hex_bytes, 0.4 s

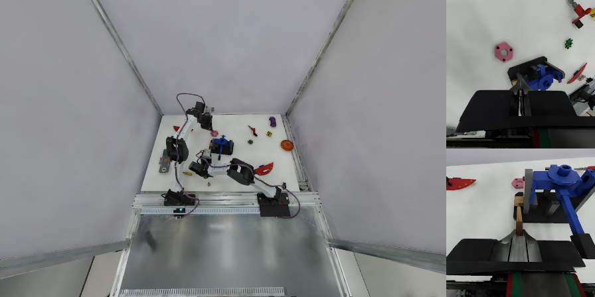R -126 931 459, 14 25 96, 99 1 -15, 16. L -105 832 629, 47 83 32, 86 -35 -37, 0. Camera 970, -2 87 49, 100 2 0

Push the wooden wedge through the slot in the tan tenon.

8008008008077F6800FFF7077D392890171060AFFF
